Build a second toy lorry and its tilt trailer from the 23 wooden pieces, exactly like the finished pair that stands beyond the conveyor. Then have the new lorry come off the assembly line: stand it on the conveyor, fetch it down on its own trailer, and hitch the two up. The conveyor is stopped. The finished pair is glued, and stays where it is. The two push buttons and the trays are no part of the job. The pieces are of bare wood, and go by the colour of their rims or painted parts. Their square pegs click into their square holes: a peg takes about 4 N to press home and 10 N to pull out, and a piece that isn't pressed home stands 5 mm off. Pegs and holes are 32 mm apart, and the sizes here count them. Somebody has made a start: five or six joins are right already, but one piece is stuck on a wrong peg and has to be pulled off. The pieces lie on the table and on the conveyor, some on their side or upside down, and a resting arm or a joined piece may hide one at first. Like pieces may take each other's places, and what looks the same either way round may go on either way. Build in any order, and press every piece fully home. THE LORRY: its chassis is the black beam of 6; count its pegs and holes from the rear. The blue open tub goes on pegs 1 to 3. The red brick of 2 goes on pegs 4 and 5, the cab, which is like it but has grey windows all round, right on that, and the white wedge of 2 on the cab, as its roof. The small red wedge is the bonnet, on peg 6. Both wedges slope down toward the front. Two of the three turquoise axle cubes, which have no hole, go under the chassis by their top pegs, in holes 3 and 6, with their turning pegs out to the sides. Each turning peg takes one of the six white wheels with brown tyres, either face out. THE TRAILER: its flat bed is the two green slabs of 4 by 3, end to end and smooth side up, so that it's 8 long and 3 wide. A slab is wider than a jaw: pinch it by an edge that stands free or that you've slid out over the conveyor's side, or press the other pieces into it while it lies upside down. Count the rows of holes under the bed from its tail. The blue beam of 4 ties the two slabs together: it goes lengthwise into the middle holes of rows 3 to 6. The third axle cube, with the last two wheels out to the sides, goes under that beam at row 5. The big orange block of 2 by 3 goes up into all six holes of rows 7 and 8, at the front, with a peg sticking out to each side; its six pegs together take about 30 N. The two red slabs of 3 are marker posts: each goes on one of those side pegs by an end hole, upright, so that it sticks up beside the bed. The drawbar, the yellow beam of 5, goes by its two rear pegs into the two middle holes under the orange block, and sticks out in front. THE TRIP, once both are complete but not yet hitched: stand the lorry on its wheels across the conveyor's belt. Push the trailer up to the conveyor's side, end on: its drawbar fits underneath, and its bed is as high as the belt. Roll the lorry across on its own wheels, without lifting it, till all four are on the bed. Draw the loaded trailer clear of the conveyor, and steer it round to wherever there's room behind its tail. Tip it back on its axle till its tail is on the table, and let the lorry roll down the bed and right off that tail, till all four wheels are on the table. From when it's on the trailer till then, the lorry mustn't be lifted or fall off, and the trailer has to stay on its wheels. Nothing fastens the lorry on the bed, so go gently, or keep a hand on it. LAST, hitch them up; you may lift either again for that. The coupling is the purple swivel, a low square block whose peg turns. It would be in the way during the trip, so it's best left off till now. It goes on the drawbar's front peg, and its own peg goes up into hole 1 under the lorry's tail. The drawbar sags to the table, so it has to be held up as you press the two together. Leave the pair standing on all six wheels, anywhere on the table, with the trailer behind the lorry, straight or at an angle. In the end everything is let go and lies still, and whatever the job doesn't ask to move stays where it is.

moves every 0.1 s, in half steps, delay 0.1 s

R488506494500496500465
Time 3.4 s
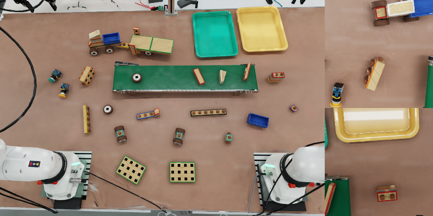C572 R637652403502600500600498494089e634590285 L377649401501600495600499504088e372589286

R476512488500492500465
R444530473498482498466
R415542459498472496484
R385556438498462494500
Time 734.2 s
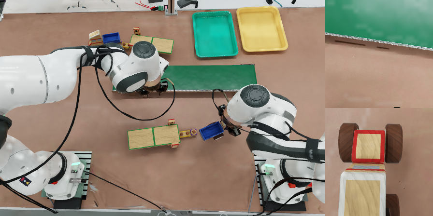C572 R561714300504600501535500407032e649586251 L481715337500600500599500516053e394591278

R518566522498538510490
R502554518498526508490
R492544518498518506490
R484526518498512504490
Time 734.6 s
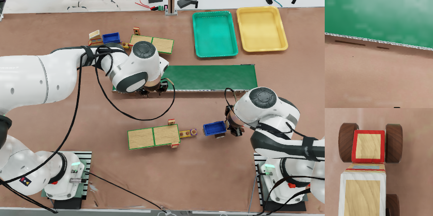C572 R567724301501600501519500402032e647586251 L481715337500600500599500516053e394591278

R480514518498508504490
R480506518500506504490
R478500518500506506490
R478500518500506506490
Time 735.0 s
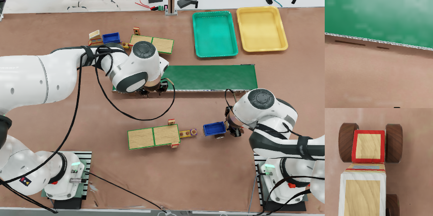C572 R567726301502600500517500401032e645585253 L481715337500600500599500516053e394591278

R480500518500504504490
R484500516
R488502514
R490502510
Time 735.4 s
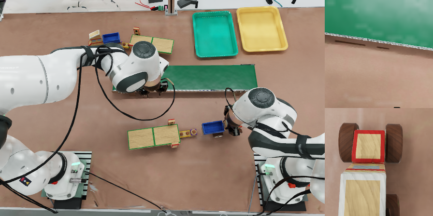C572 R565726303500600500515500401032e644585253 L481715337500600500599500516053e394591278

R494502506
hold
hold
R502498496
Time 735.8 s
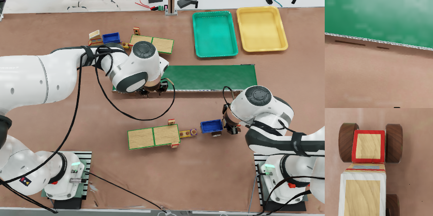C572 R564726304500600500514500401032e641585255 L481715337500600500599500516053e394591278

R502496496
R502496496
R502496496
R502496496
R502496496
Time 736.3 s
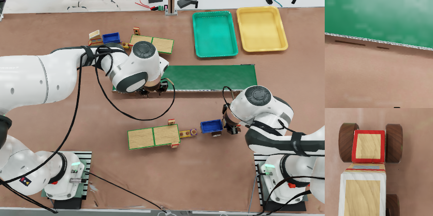C572 R564726304500600500514500401032e641585255 L481715337500600500599500516053e394591278

R502496496
R502496496 L502486498500502500495
R502496496 L502474496500504500495
R502496496 L512446484502516500495
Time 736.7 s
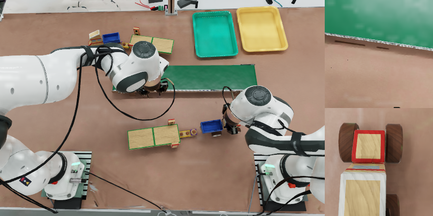C572 R564726304500600500515500401032e641585255 L481715337500600500599500516050e394590278

R502496496 L520420470502530500500
R502496496 L535402450504550498500
R502496496 L545396437504564496500
R504498496 L553416425504576496500
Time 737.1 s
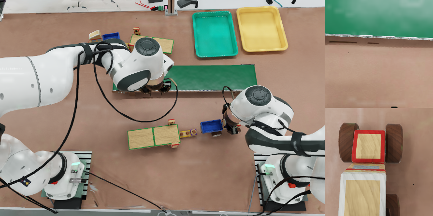C572 R564726304500600500515500401032e641585255 L485705334500600502600500501048e393589274

R504498496 L557438417504582496500
L559468415502586496500
L561490417502588496500
L561512421502588496500
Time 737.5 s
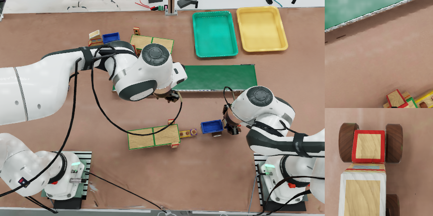C572 R565726304499600500515500401032e642585254 L495696321503600505590499455048e392588269

L565526425504588494500
L571552427504590494500
L573578429504590494500
L571610431504586494500
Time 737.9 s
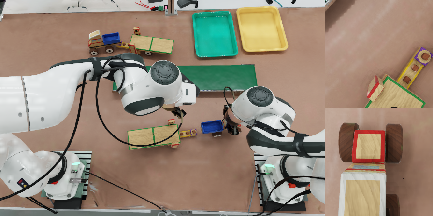C572 R565726303500600500515500401032e643585254 L503697310507600505566499425048e394588268

L569632435504582494500
L559654443502570496500
L551668451500560496500
L541660463498544496500
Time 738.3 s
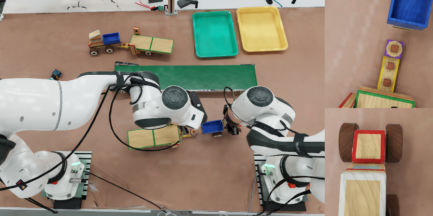C572 R565726303500600500515500401032e643585254 L512715301510599505532502405048e402593275

L532650472498534496500
L522612486498522496500
L518578494498514496500
L518538500500510496500
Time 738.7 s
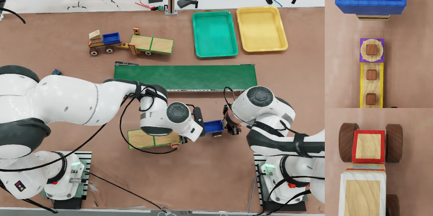C572 R565726303500600500515500401032e643585254 L514736296510599503518501402048e412601283

L518514502500508496500
L518500502500506496500
L516498500500506496500
L512502500500506496500
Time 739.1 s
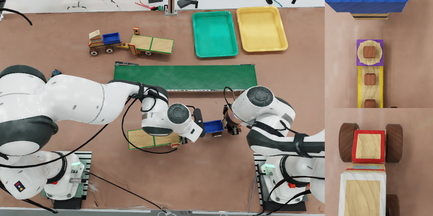C572 R565726303500600500515500401032e643585254 L515739296511599503516501401048e415603284

L510504498500506496500
L508504498
L506506498
L502506498
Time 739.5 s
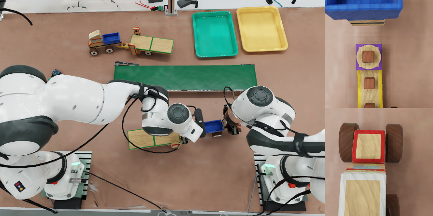C572 R565726304500600500515500401032e643585254 L516739296512599503514501401048e415603284

L502504500
hold
hold
hold
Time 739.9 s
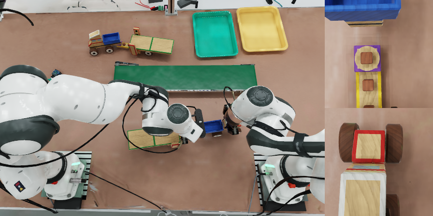C572 R565726304500600500515500401032e643585254 L517740296513599502514501401048e415604285

hold
L500504500
L502510500
L502522500
L504532500
L506542500
L510548500
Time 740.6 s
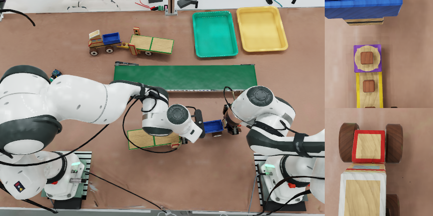C572 R565726304500600500515500401032e643585254 L517742297513599503512501401048e416605285

L512548500
L514546500500494500500
L512540498500492500500
L512534498500492500500
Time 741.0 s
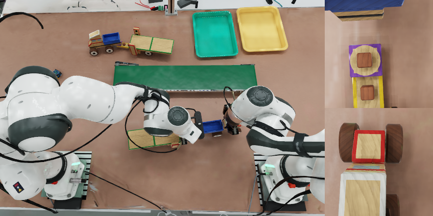C572 R565726304500600500515500401032e643585254 L517750297513599502511501401048e420609287

L510526498500494500500
L510518500500494500500
L508512502500492500500
L506506502500492500500
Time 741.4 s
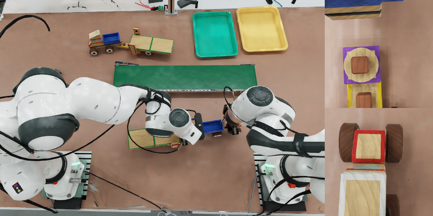C572 R565726304500600500515500401032e643585254 L518754296512599502511501401048e422612288

L506502500500492500500
L504500500500492500500
L504500500500494500500
L504500500500494500500
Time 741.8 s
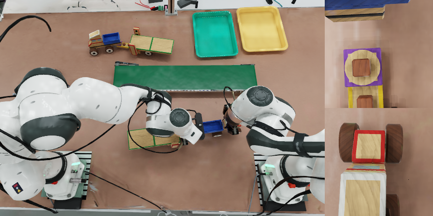C572 R565726304500600500515500401032e643585254 L518754297512599502511501401048e423612288

hold
hold
hold
hold
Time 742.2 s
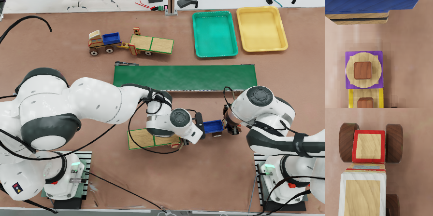C572 R565726303500600500515500401032e643585254 L519754297513599502514501401048e423612288

hold
hold
hold
L498500500500500500460
L498500500500500500460
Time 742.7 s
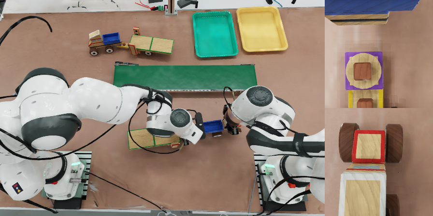C572 R565726304500600500515500401032e642585254 L519754297513599502514501401047e423613288

L498500500500500500460
L498500500500500500469
L498500500500500500469
L498500500500500500469
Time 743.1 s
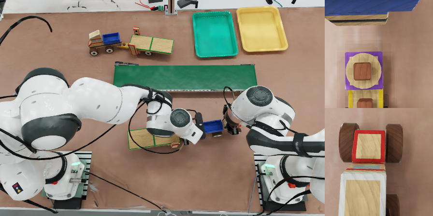C572 R565726304500600500515500401032e642585254 L519754297513599502514501401031e423613288

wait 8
L498498500
L498496500500500496490
L498494500
L498494500
L498494500
L498494500
L498494500
L498494500
L496494500
L496494500
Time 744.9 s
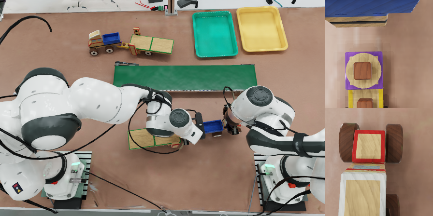C572 R565726304500600500515500401032e642585254 L519754297514599502514501401031e423613288

L494494500
L494494500
L496494500
L498494500
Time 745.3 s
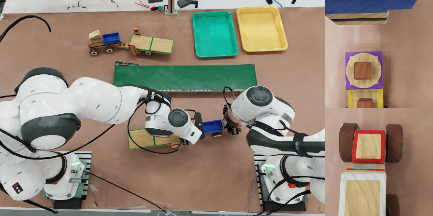C572 R565726304500600500515500401032e642585254 L519754297515599502514500401031e423612288

L498494500
L500494500
L500494500
L500494500
L500496500
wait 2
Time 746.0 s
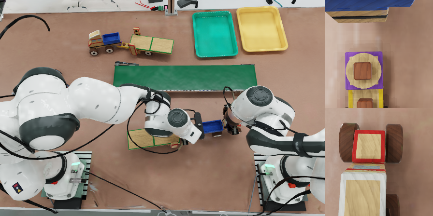C572 R565726304500600500515500401032e642585254 L519754297515599503514501401031e422612288

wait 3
R496502500
R494502500
R486504498
R478504498
R468506496
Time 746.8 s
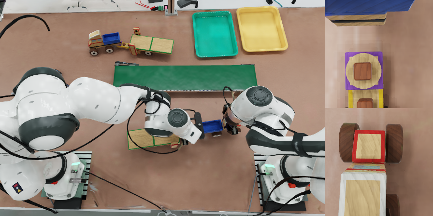C572 R564726304500600500515500401032e642585255 L519754297515599503514501401031e422612288

R462508493
R458510491500502502490
R458510489
R462510489
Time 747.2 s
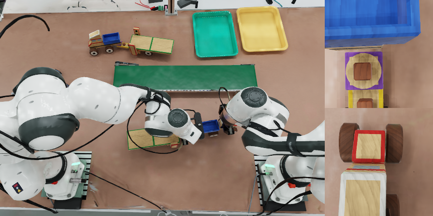C572 R560727304499600501517501401032e638584257 L518754297514599503514501401031e422612288

R468508490
R472504490498506500490
R476504492498506500490
R478504492
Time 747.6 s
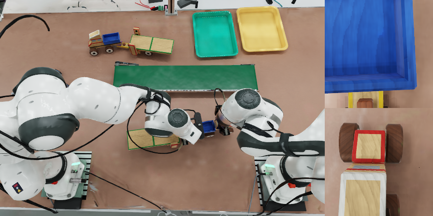C572 R556728303499600501517502401032e634584259 L518754297514599503514501401031e422612288

R482504492
R486506490
R488506490
R490506490
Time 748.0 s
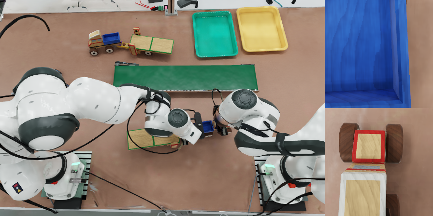C572 R554729303499600501517501401032e631584260 L518754297514599503514501401031e422612288

R492504490
R492502492
R494500492
R494498492
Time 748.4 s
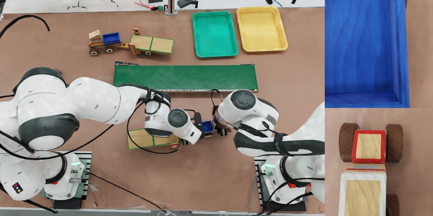C572 R553730303499600501517501401032e630584260 L518754297514599503514501401031e422612288

R494498490
R494498492
R496500494
hold
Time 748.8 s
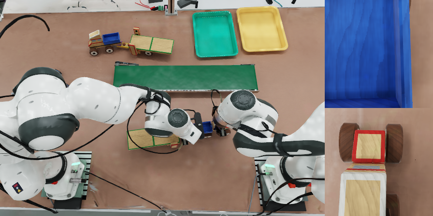C572 R553730302499600501515501401032e630584260 L518754297514599503514501401031e422612288

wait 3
R500506500
R500512500
R500516500
R502518498
